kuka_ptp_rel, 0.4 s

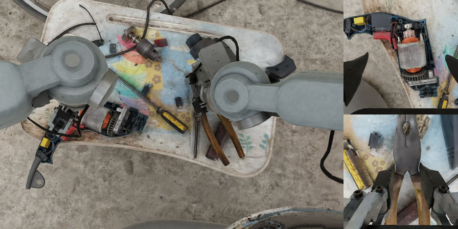R joints 23 65 -79 103 132 -28 55, 434 20 51, 25 15 -96, 51 -86 0, 30. L joints -20 -26 63 -122 -157 -35 -88, 363 283 133, 10 20 -97, 90 -43 0, 92. Camera 115 60 974, 29 3 -96, 11 -99 0

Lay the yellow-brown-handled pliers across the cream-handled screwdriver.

R: PTP_REL {A1 2.17, A2 1.00, A3 -3.10, A4 -0.46, A5 0.33, A6 1.13, A7 -2.56}
R: GRIP(0.0)
L: GRIP(92.2)
